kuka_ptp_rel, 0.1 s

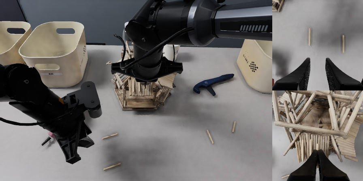R joints 53 109 -84 -21 52 54, 349 -23 137, 43 2 -90, 3 -100 0, 3. L joints -39 86 -38 -24 34 56, 213 118 66, 14 -34 -93, -93 -36 -1, 26. Camera -18 -2 463, 71 0 -71, 2 -100 1

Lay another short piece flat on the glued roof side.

R: PTP_REL {A1 -0.31, A2 0.97, A3 -0.22, A4 -0.15, A5 -0.82, A6 0.01}
R: GRIP(0.0)
L: GRIP(26.1)
